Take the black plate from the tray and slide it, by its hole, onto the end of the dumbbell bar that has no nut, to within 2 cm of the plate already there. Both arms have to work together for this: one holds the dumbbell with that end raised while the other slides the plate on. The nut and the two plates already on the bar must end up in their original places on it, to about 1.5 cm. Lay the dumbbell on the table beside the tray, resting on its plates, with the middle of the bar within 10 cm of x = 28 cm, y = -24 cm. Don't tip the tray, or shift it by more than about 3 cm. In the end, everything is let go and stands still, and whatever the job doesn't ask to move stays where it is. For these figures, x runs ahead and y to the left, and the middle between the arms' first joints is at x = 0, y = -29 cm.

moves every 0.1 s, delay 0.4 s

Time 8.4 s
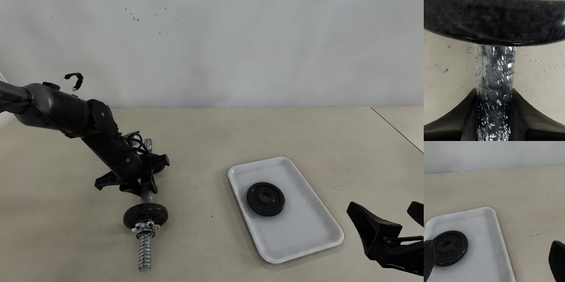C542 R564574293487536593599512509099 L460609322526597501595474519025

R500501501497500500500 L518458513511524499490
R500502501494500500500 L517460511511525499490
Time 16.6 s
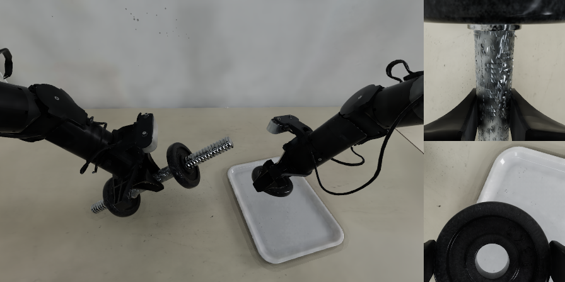C542 R530596322450586508573537557095 L471589315552584513514507401025

R492467500482522516490
R490467500482523517490
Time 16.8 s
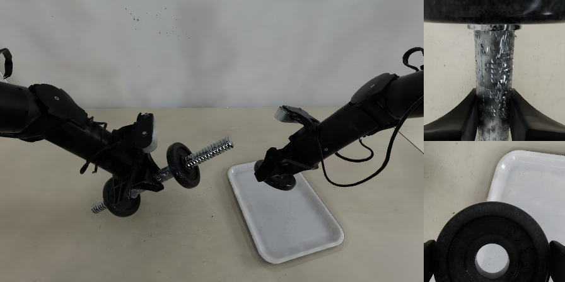C542 R530591322445583507576547544095 L471589315552584513514507401025

R488469500482523517490
R486469500483523517490
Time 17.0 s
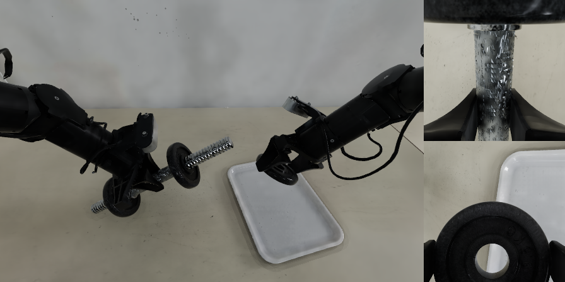C542 R530586322440580507578556530095 L471589315552584513514507401025

R484471500483523517490
R482474500483523517490
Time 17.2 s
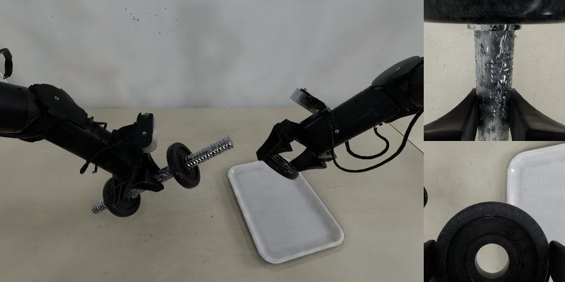C542 R529581322435576507576563515095 L471589315552584513514507401025

R479477499482523518490
R476480498481523518490
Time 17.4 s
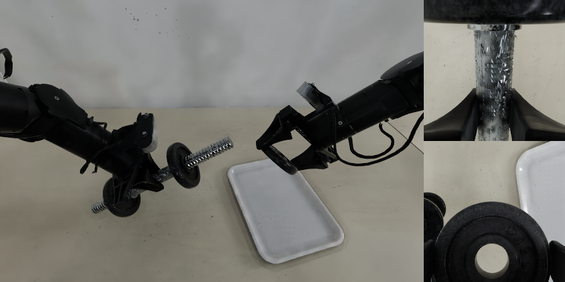C542 R528576322431572509572569499095 L471589315552584513514507401025

R476484498483520516490
R476487499485519514490
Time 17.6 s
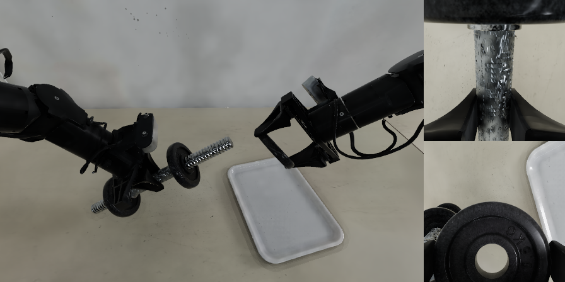C542 R526572323427567513566574485095 L471589315552584513514507401025

R479490500488515512490
R482492501490513510490
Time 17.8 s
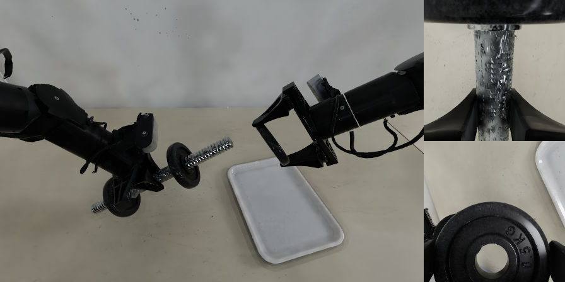C542 R523568323424563516556577469095 L471589315552584513514507401025

R484494501494509507490
R485495501496506505490
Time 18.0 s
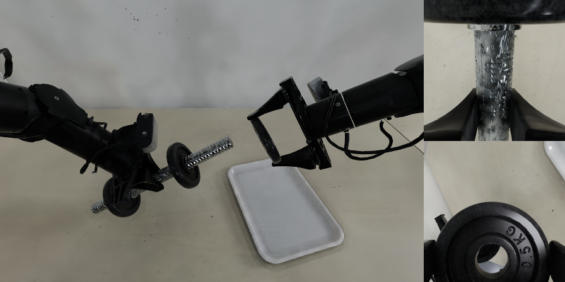C542 R520566322421559519547577457095 L471589315552584513514507401025

R489497501498503504490
R493497501499502503490
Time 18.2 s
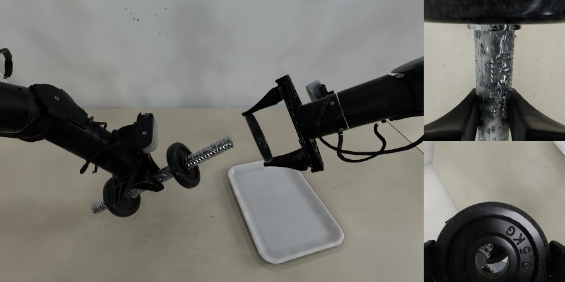C542 R517564322420556522539576449095 L471589315552584513514507401025

R495498501499502503490
R496498501499502502490
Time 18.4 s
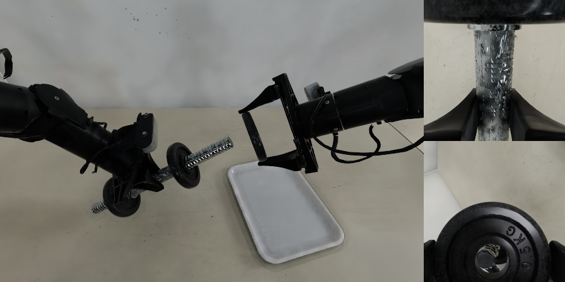C542 R515564322420555524535576445095 L471589315552584513514507401025

R497498501499502502490
R497498500499501503490
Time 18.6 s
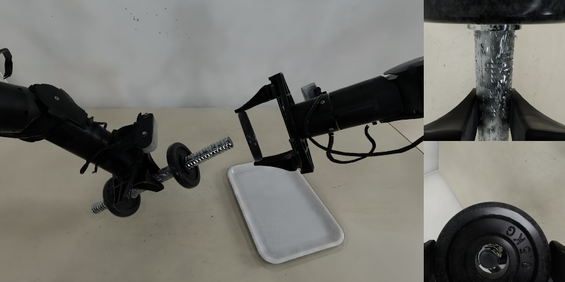C542 R513563322420554524535576444095 L471589315552584513514507401025

R497499500
R498499500
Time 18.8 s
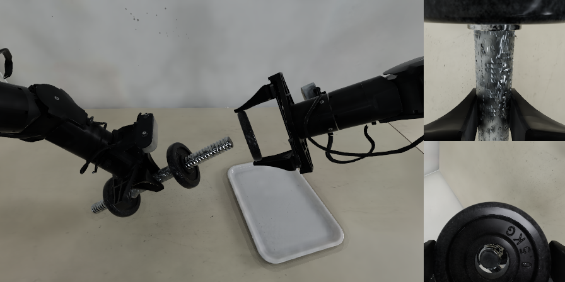C542 R513563322420554524534576444095 L471589315552584513514507401025

hold
hold
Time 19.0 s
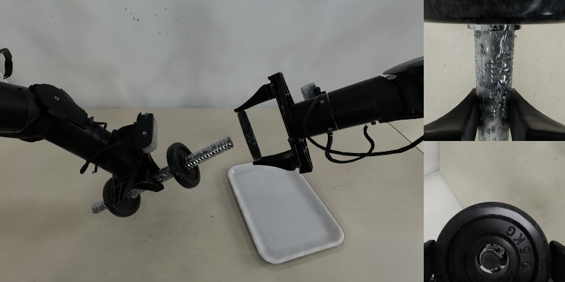C542 R513563322420554525533576444095 L471589315552584513514507401025

hold
R497502497
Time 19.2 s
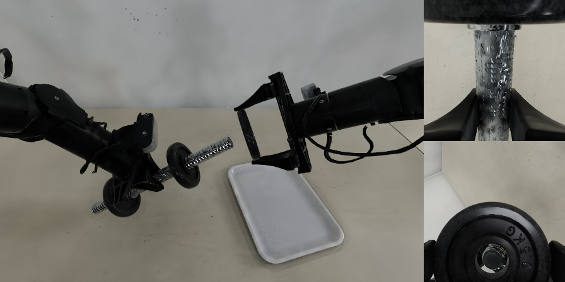C542 R513563322419553525532576443095 L471589315552584513514507401025

R495502495500499499490
R494503494
